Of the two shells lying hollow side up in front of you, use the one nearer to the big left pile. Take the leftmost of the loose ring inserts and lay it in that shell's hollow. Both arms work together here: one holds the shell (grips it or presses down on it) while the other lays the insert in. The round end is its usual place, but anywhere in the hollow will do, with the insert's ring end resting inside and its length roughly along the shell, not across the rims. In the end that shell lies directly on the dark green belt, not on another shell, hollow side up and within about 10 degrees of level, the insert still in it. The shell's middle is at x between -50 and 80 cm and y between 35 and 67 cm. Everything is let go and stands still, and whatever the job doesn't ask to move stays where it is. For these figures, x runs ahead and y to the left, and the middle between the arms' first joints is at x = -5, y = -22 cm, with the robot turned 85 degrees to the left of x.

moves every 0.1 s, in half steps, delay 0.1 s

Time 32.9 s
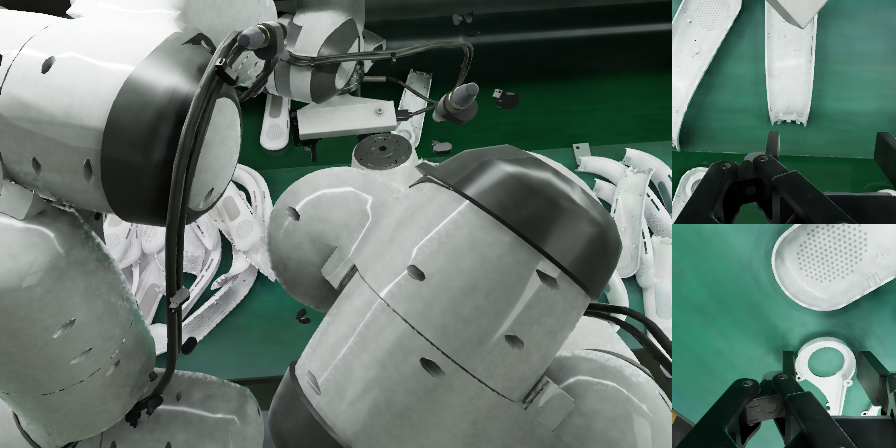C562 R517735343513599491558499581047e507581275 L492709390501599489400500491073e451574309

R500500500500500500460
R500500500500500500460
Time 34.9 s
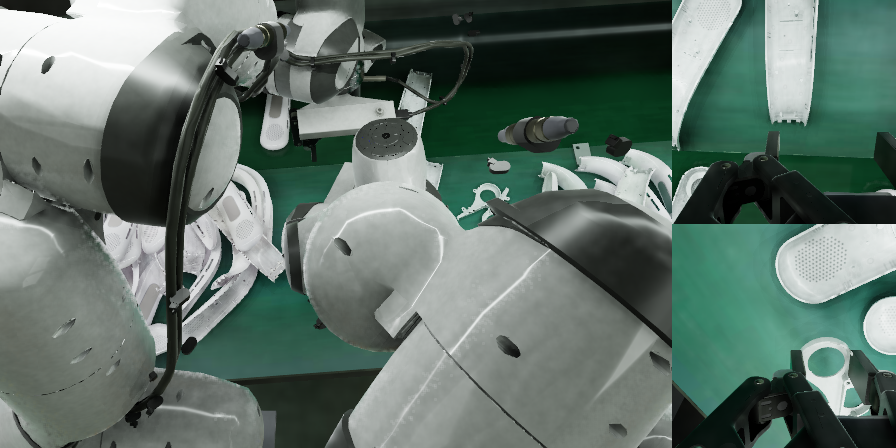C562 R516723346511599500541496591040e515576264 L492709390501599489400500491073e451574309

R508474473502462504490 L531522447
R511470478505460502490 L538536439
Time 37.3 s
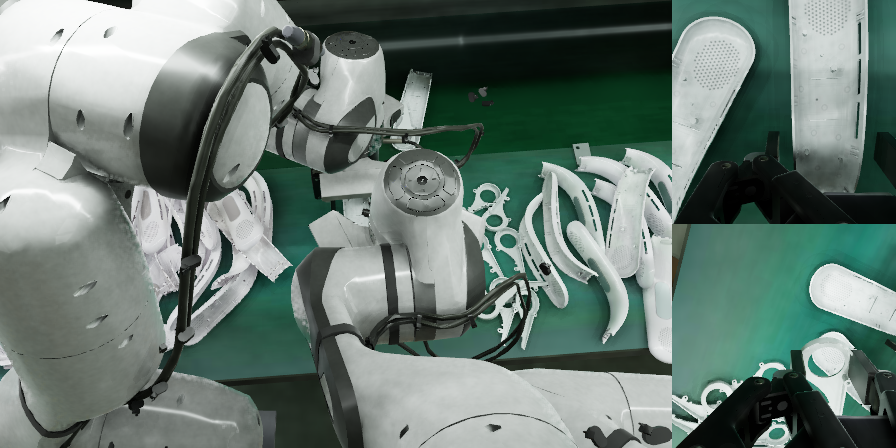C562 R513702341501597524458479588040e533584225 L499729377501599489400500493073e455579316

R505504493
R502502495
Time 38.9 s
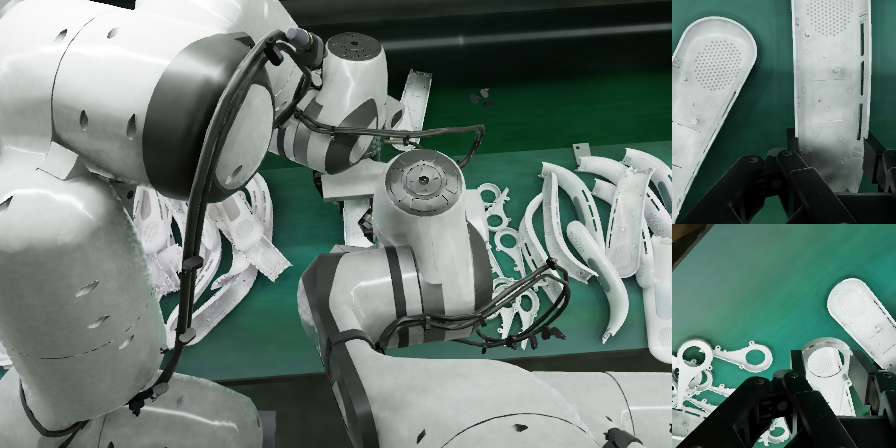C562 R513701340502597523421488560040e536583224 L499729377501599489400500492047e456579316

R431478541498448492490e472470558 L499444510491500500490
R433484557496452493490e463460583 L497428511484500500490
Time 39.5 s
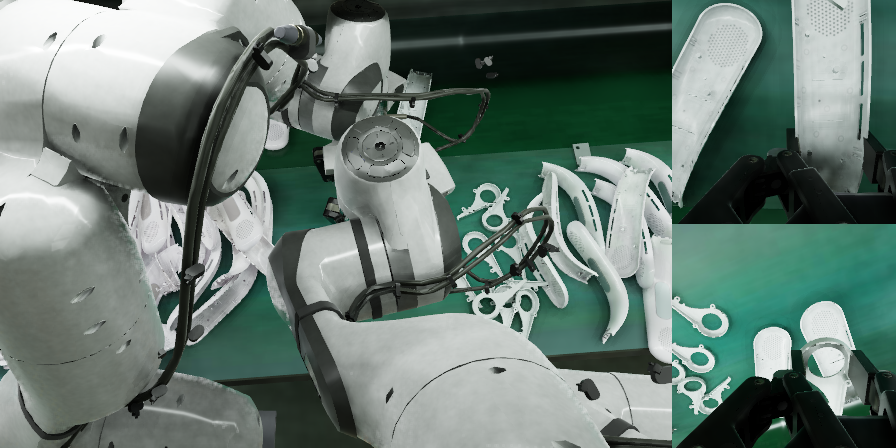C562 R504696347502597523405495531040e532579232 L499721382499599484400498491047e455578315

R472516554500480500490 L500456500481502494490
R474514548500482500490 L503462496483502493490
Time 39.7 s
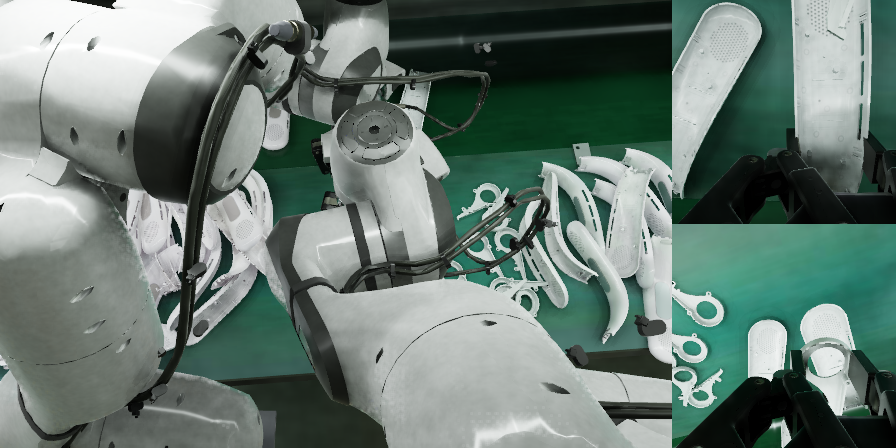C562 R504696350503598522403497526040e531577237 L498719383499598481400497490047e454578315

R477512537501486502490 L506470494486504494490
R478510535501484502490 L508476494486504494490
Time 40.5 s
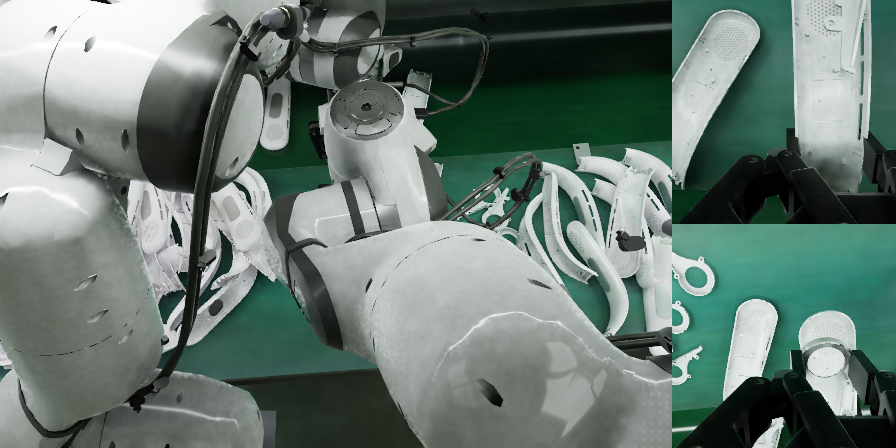C562 R503698356503598521400501509040e529574247 L498714386499596472401496490047e454580318

R482506521505494504490 L509488488489504492490
R483504518505496504490 L509488486491502491490
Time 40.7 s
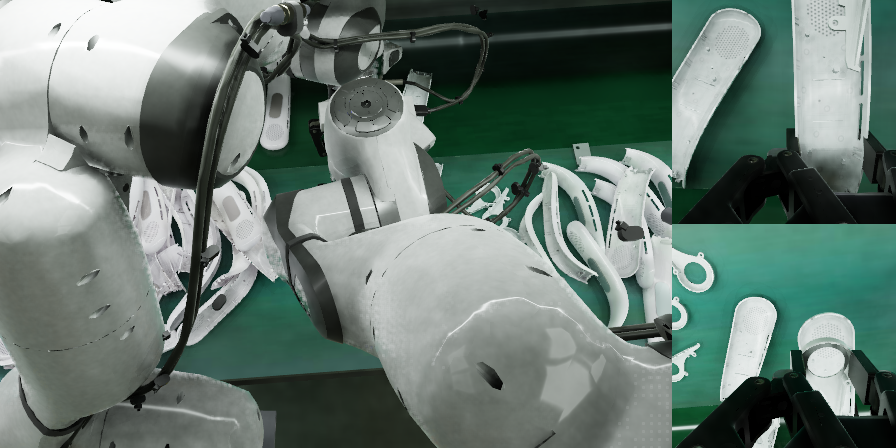C562 R502698357502598520400501507040e529573248 L498714386499596471401496491047e454580318

R484504517505498504490 L508486485491502491490
R484504517 L507488487494502494490
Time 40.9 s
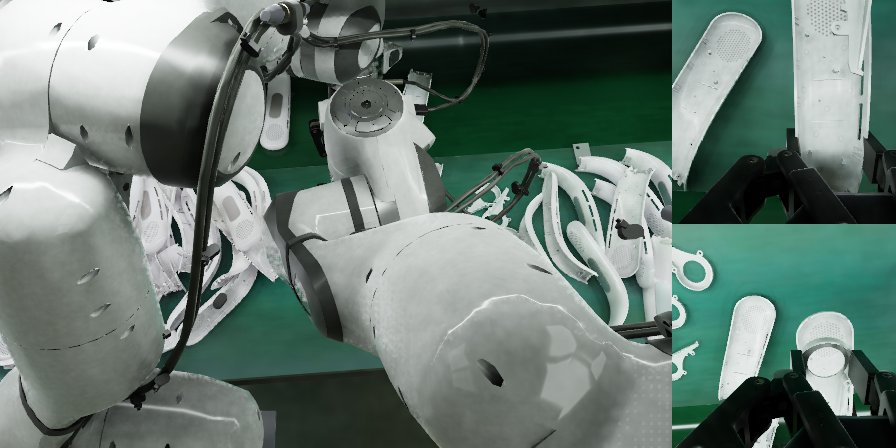C562 R502698357502598521400501507040e529573248 L498713386500595469400497491047e454580319

R487506514 L502492492
R491504509 L502494495
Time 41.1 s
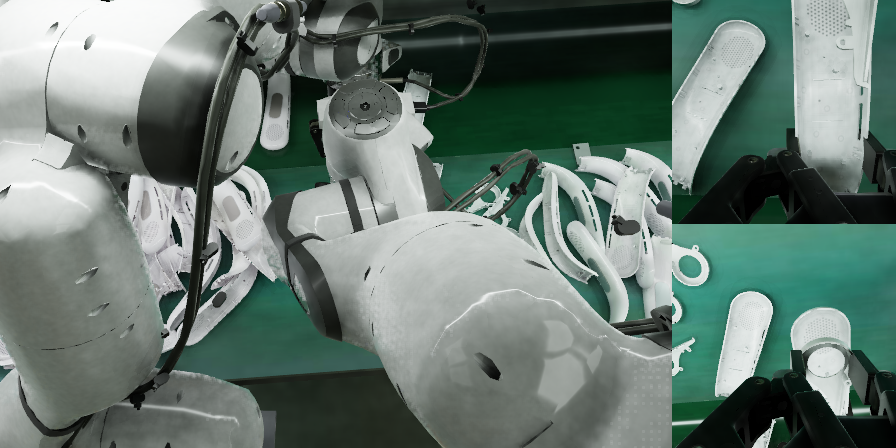C562 R501698358502597522400500506040e529573249 L499713385502595468400499491047e453580319

R494502506 L501496497
R496500502 L499496498
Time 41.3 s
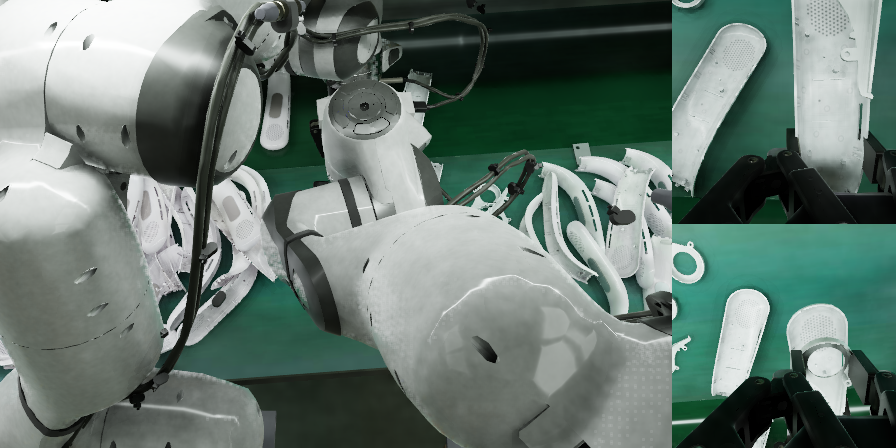C562 R501699359501597522400499506040e529573251 L499713385502595467400499492047e453580319

hold
hold
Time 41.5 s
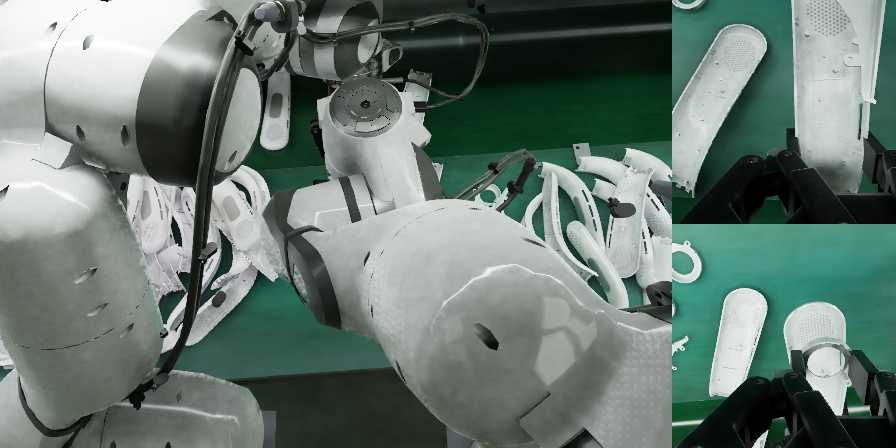C562 R500699359500598522400499506040e529572251 L499713385502594467400499492047e453580319

hold
hold
hold
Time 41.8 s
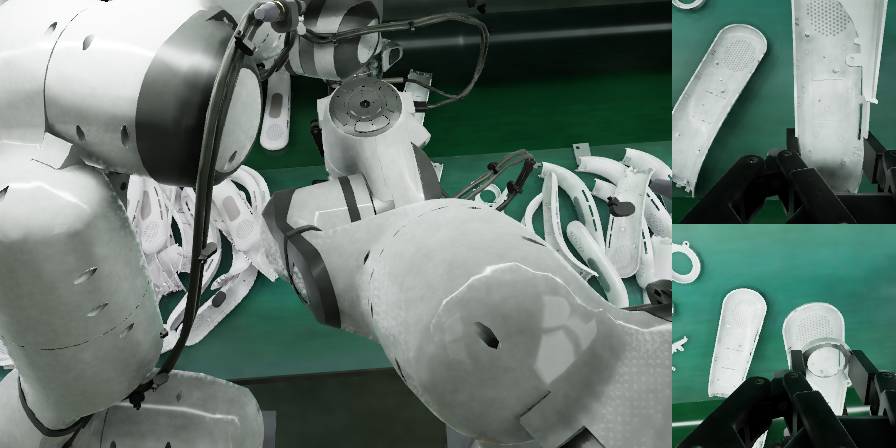C562 R500699359500598522400499506040e529572251 L499713385502595467400499492047e453580319

hold
hold
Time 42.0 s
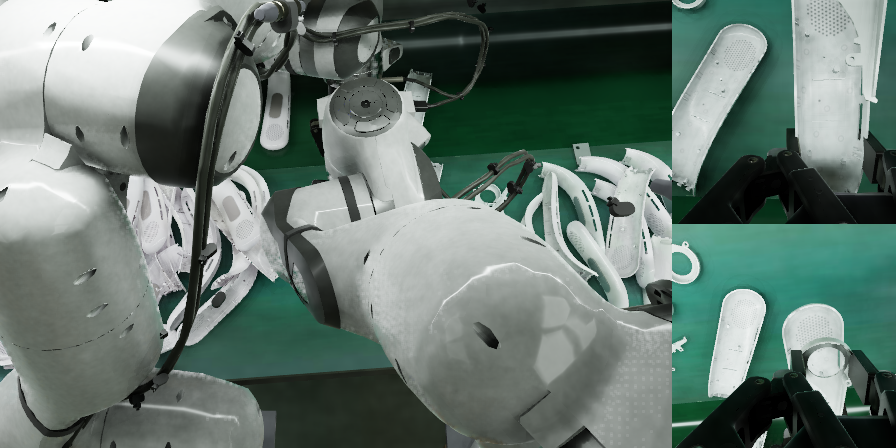C562 R500699359500598522400498506040e529572251 L499712385502595468400499492047e453580319

hold
L498502496
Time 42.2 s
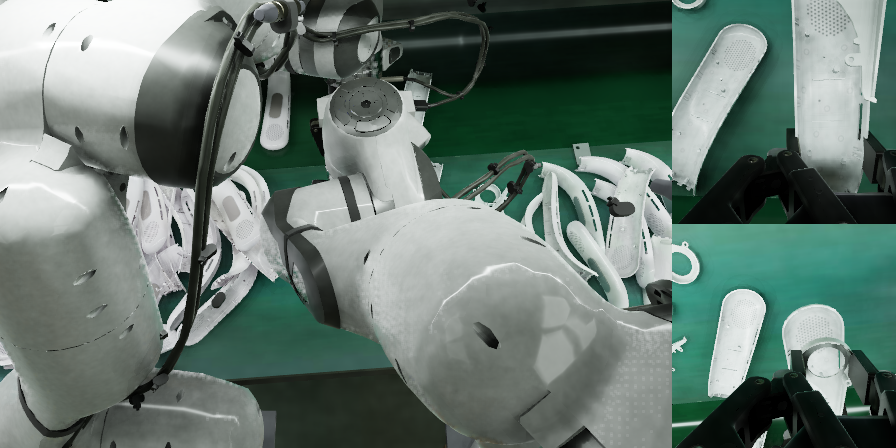C562 R500699359500598522400498506040e529572251 L499712385502595468400499492047e453580318

L498502496
R504512500 L498502496
R505524502
R508524502
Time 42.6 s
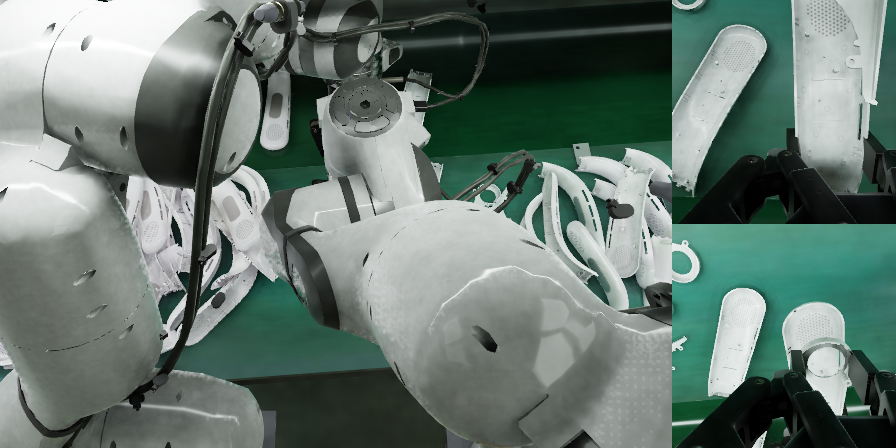C562 R500699359500597523400499506040e528573251 L499712385502595467400499492047e453580318

R506530503
R504532503
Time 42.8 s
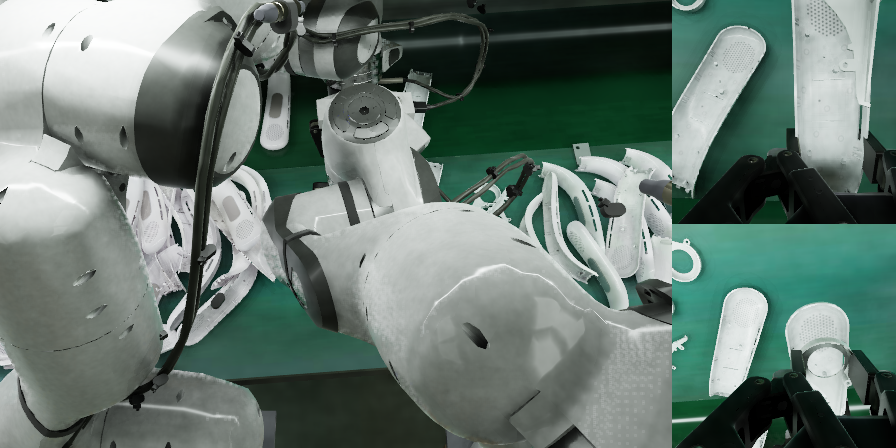C562 R501700359501597523400499506040e528573252 L499712384502594467400499492047e453580318

R501532502
R499530503
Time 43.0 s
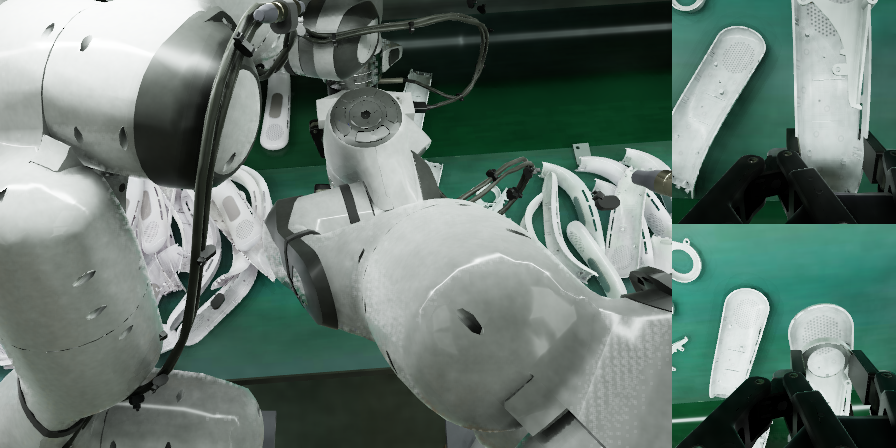C562 R501702359501597524400499506040e528572254 L499712384502594467400499492047e453580318

R499524503
R499518503
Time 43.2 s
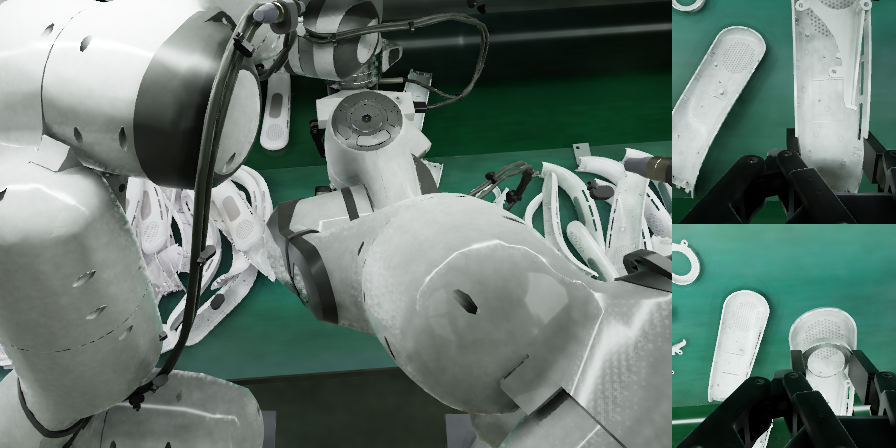C562 R501703359501597523400499506040e527572255 L499712384502595467400499492047e453580318

R498514501
R498512501
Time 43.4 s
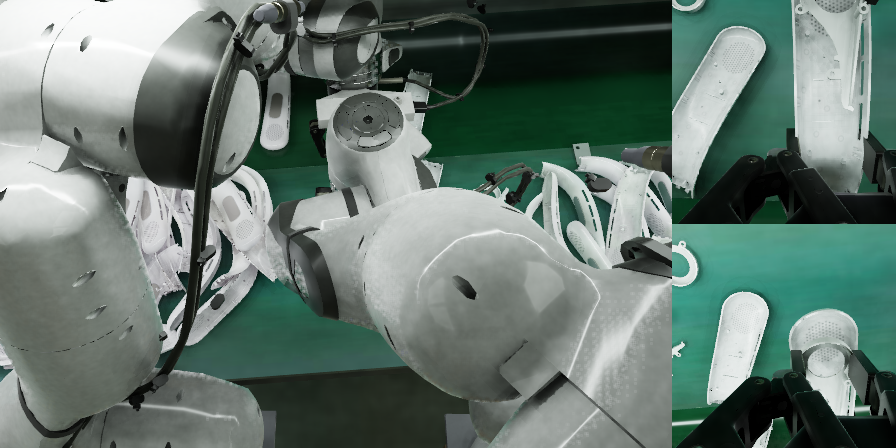C562 R501704360500597523400499506040e528572257 L499712384502595467400499492047e453580318

R498510501
R500510500
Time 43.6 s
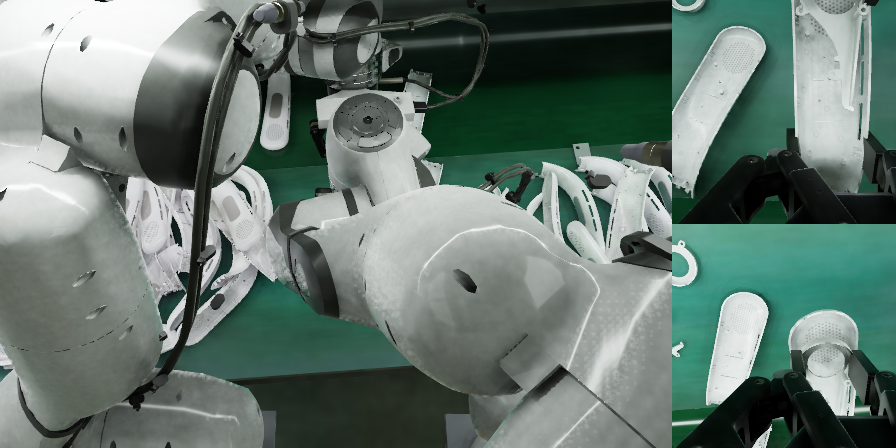C562 R501704360500597523400499506040e528572258 L499712384502595467400499492047e453580318

R500508500
R500506500
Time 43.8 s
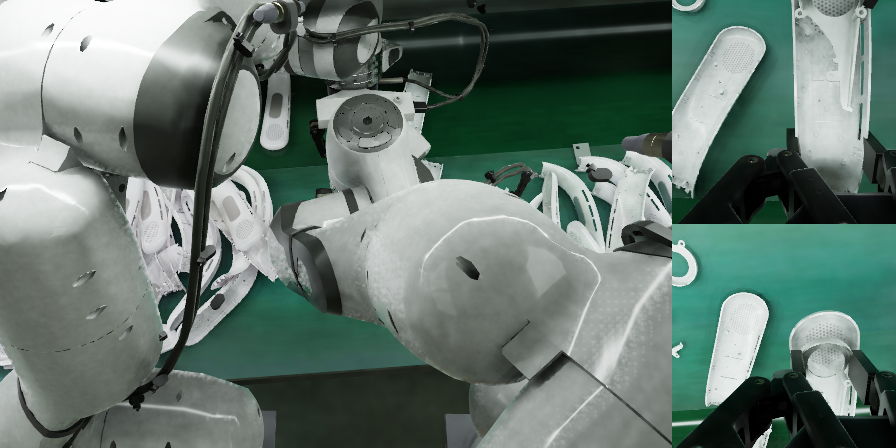C562 R501705360500597523400499506040e528571259 L499712384502595467400499492047e453580318

R498504501
R498504501
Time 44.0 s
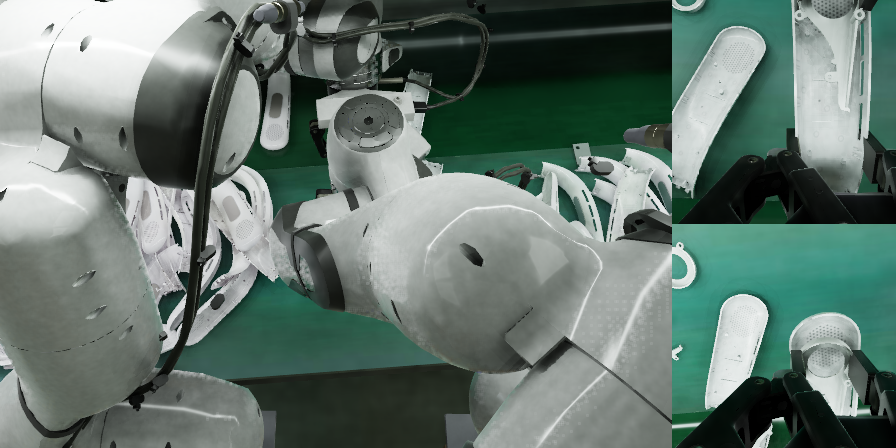C562 R501706360500597522400499506040e528571260 L499712384502595467400499492047e453580318

R500504500
R500506500e488504499
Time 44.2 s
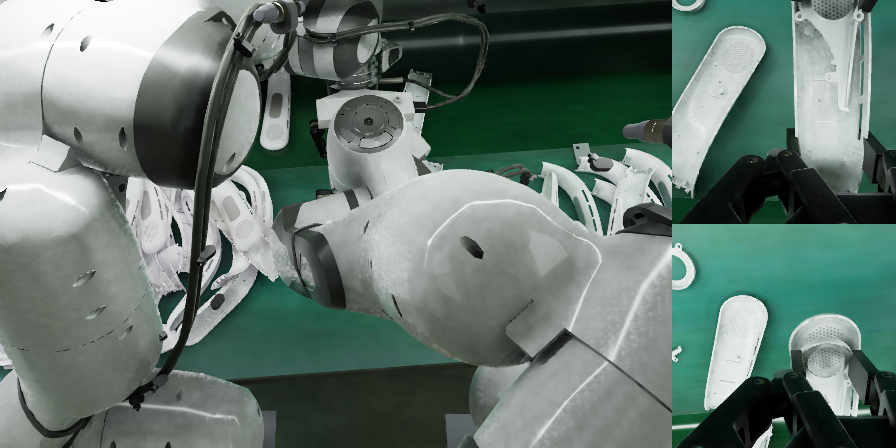C562 R501706360500598522400499506040e528571261 L499712384502595467400499492047e453580318

R501506502e488504499
R501506502
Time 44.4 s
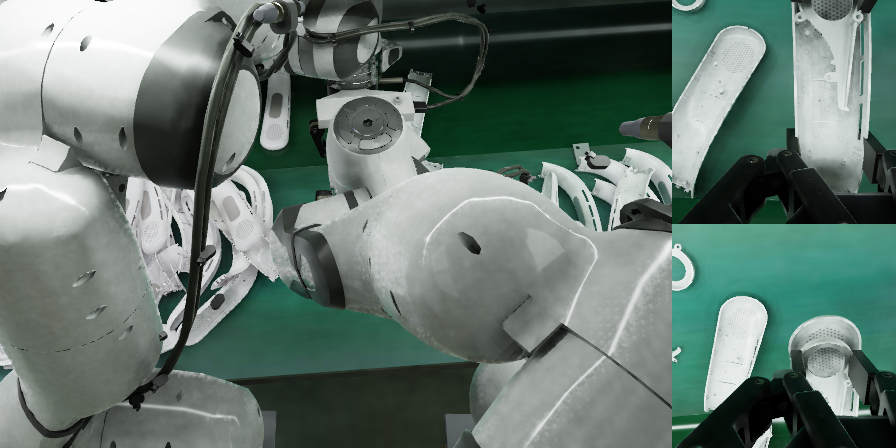C562 R501707360500598522400499506040e528571261 L499712384502595467400499492047e453580318

R498504501
R496504502
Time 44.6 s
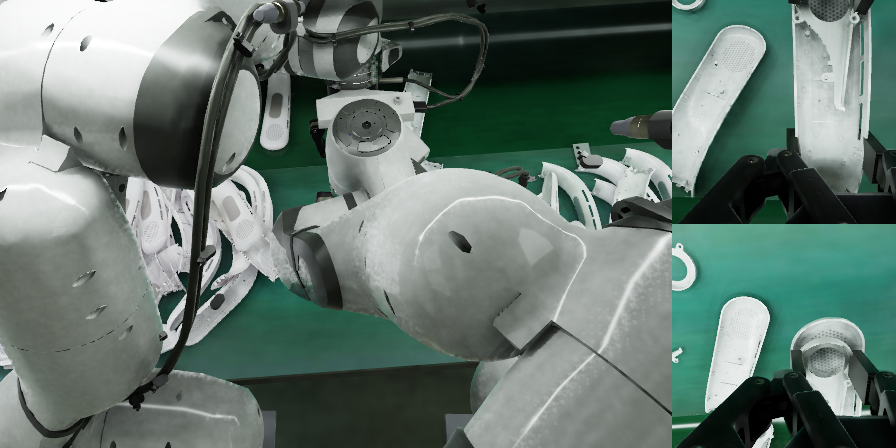C562 R501707360501597522400500506040e527571262 L499712384502595468400499492047e453580318

R496502502
hold
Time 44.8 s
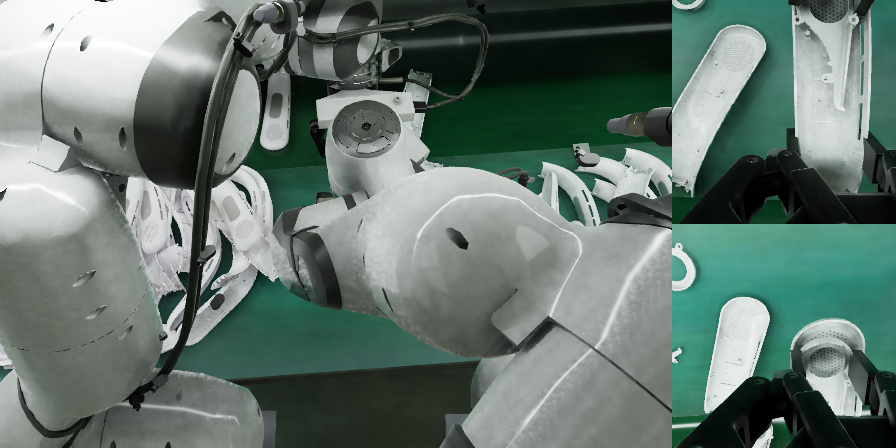C562 R501708360501597522400500506040e527571262 L499712384502595468400499492047e453580318

hold
R497498499
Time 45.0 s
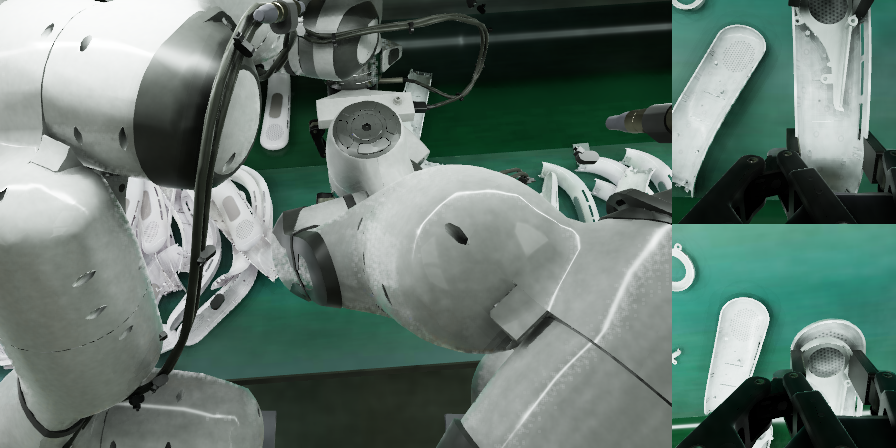C562 R501708360501597522400499506040e527571263 L499712384502595468400499492047e453580318

R497498499
R498496501
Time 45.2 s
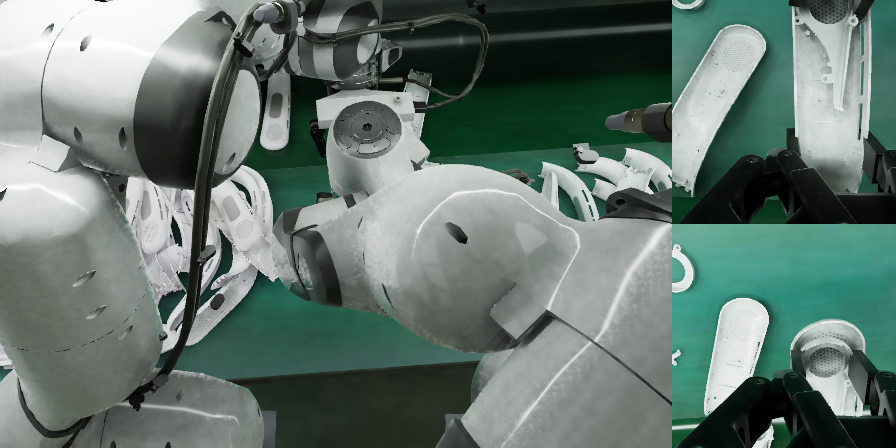C562 R501708360501597522400499507040e527571263 L499712384502595468400499492047e453580318

R498496501
R498496501
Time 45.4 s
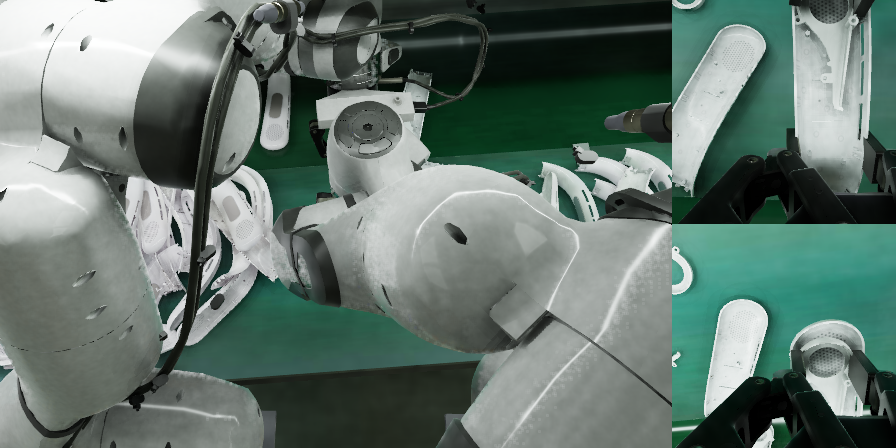C562 R501708360500598522400499507040e527571263 L499712384502595468400499492047e453580318

hold
hold
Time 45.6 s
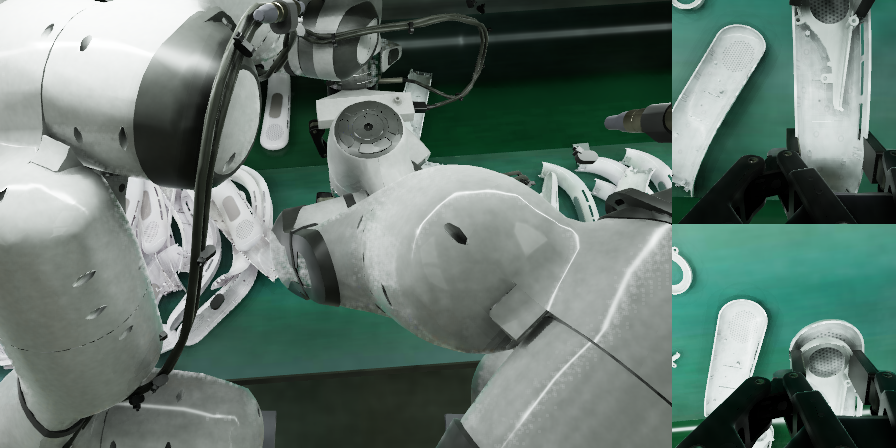C562 R501708360500598522400498508040e527571263 L499712384502595468400499492047e453580318

hold
hold
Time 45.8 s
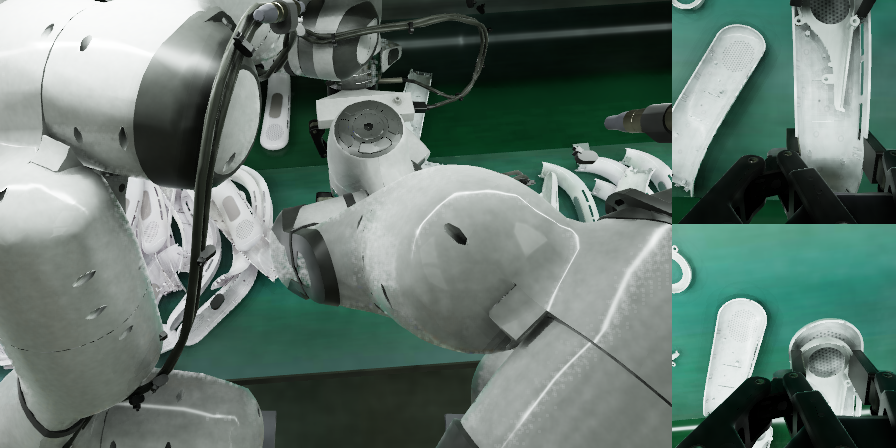C562 R501708360500597522400498507040e527571263 L499712384502595468400499492047e453580318

hold
hold
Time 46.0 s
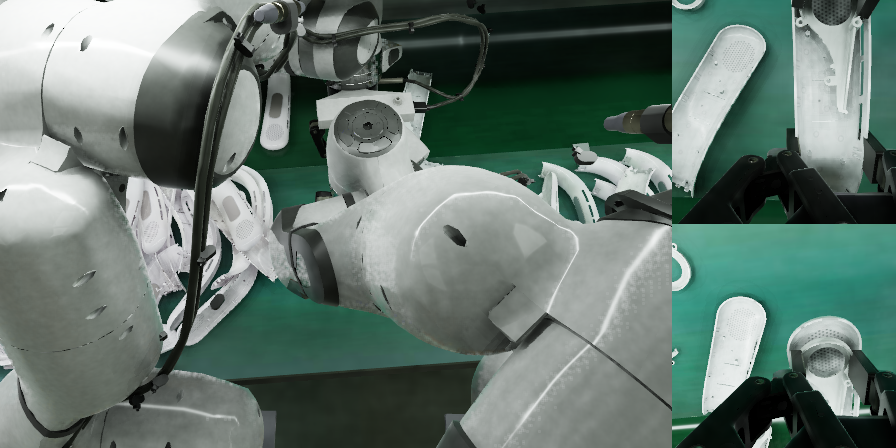C562 R501708360500597523400498506040e527571263 L499712384502595468400499492047e453580318

R504500498499500498519
R503502496499500498519
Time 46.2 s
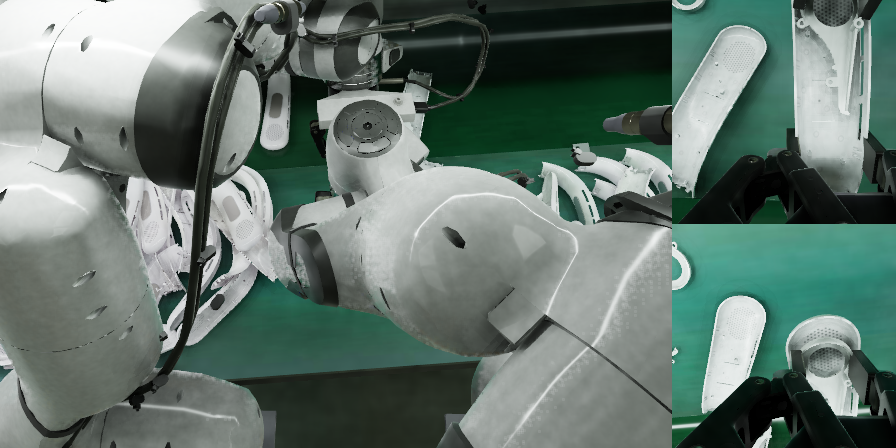C562 R501708360500597523400498506040e527571262 L499712384502595468400499492047e453580318

R503502496499500498519
R503502496499500498512
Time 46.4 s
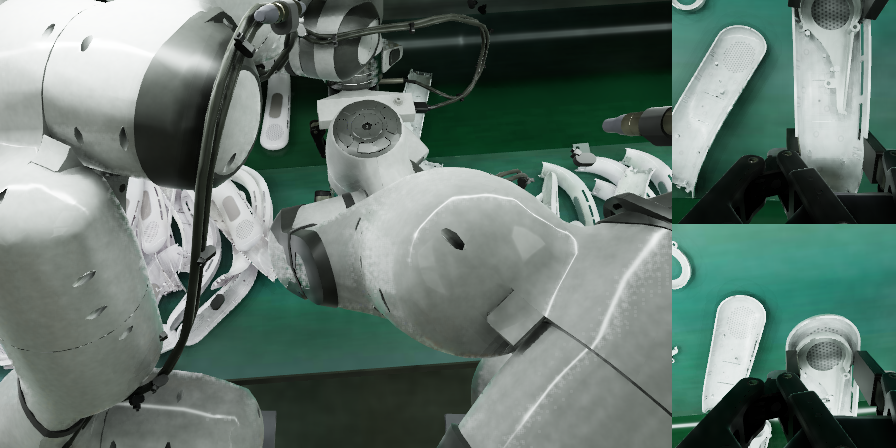C562 R501708360500597523400499506046e527571262 L499712384502595468400499492047e453580318

R504502498
R504502498
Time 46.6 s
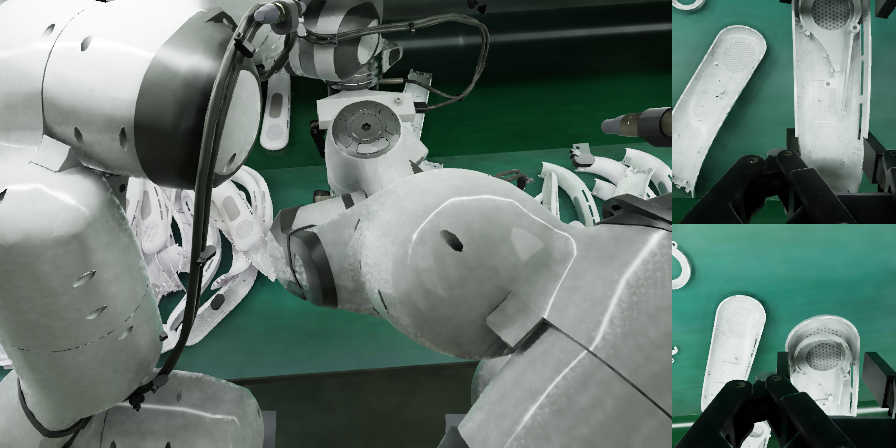C562 R501708360500597523400499506059e527571262 L499712384502595468400499492047e453580318

R504502498
R504502498
hold
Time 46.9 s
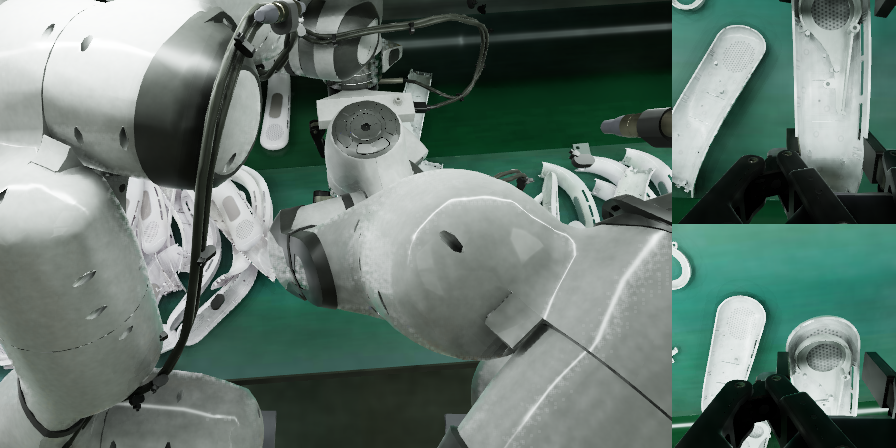C562 R501708360500597523400499506059e527571262 L499712384502595468400499492047e453580318

hold
hold
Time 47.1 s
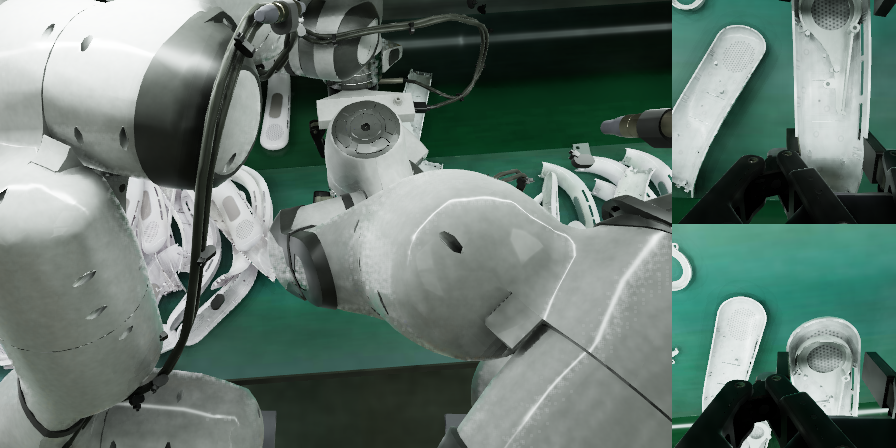C562 R501708360500597523400499506059e527571262 L499712384502595468400499492047e453580318

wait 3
R506480499
R508458498
R522434499 L498500522503500501490
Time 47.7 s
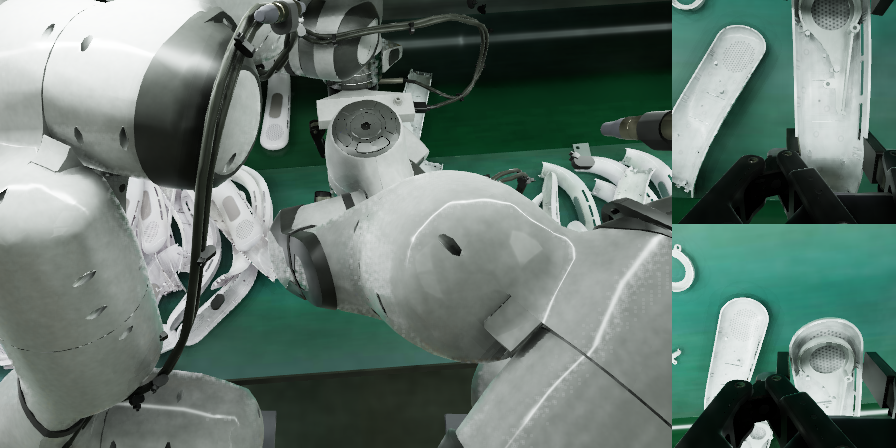C562 R502707360501598522400500507059e527571261 L499712384502595468400499492047e453580318

R531416499 L496500543507500501490
R524430498 L496502543507500501490
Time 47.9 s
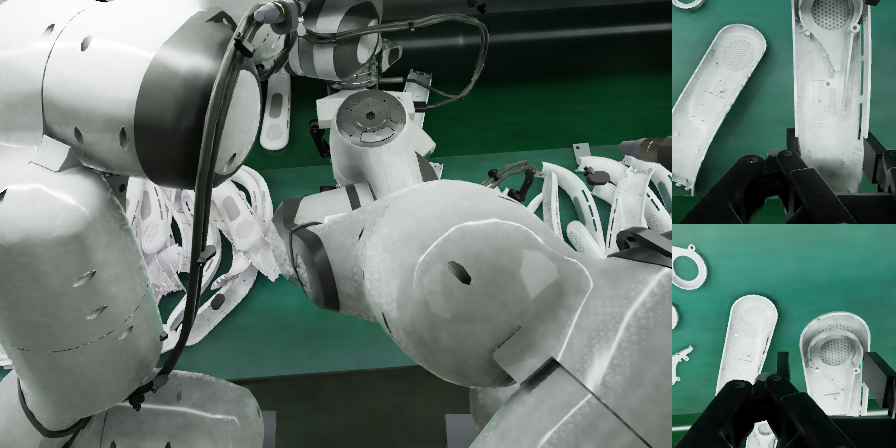C562 R504704360502598521400500508059e527572256 L499712385502595468400499491047e453580318

R531438499 L495504562507500501490
R537450496 L494510578507502501490
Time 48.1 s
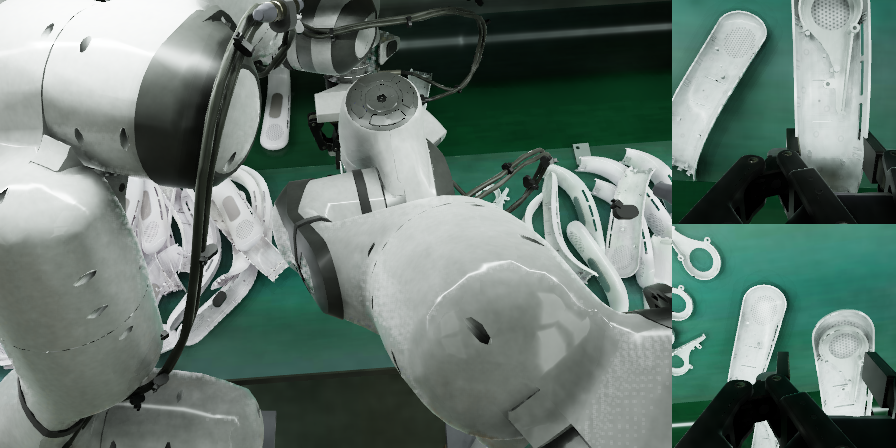C562 R506698361502598522400501508059e527573250 L498711389502596471400500491047e453580319

R547456495 L496512593508502502490
R554462496500496504500 L495516605508502502490
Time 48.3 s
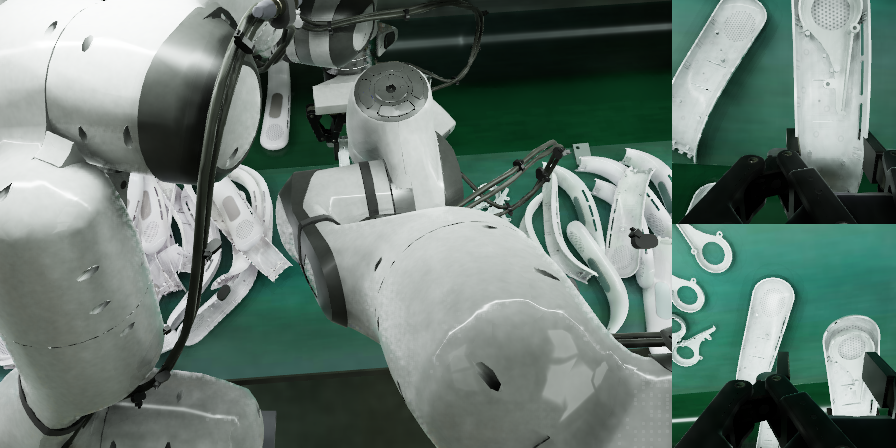C562 R510694361503597522400501508059e528575246 L497710393503596473400500490047e453581320

R556466495498496505500 L496520607508502502490
R556470495498496505500 L498520606505502502490
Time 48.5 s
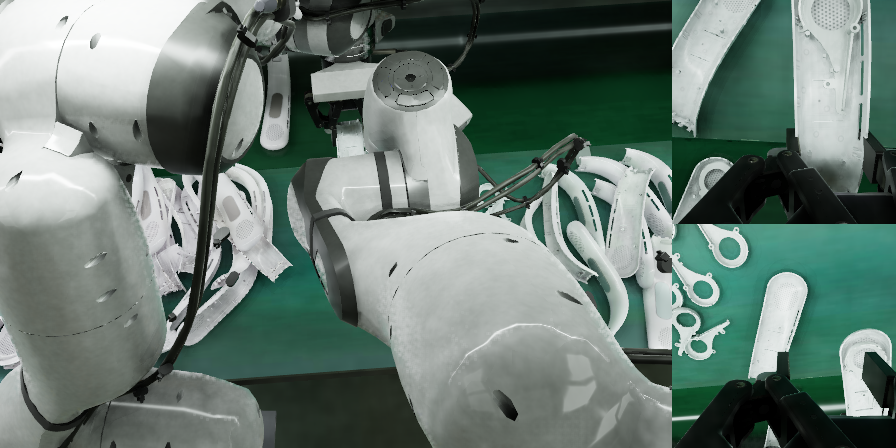C562 R514691361503597522400501508059e528575243 L497710401502597476400500490047e453583323

R552474495500496504500 L498524606505502502490
R549478494500494504500 L497524604506504503490
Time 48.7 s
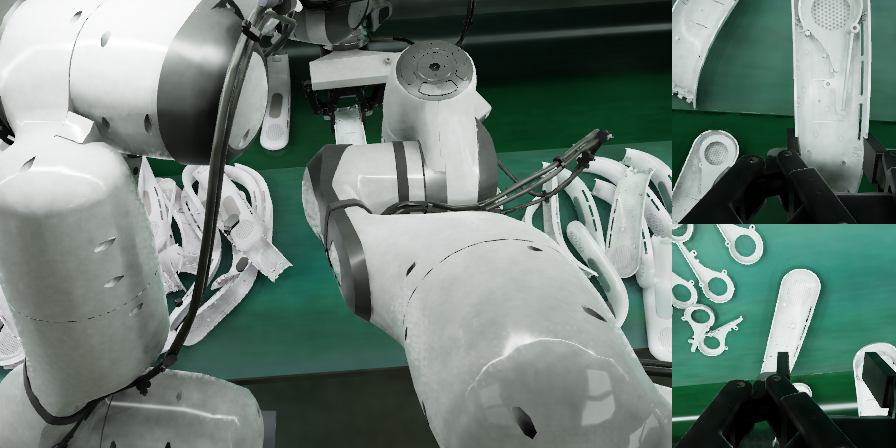C562 R519689362503597522400501508059e528576241 L496711408503598479401501490047e453586326

R547482495500494504500 L496526602506504503490
R538486495499494503500 L495530600505504504490
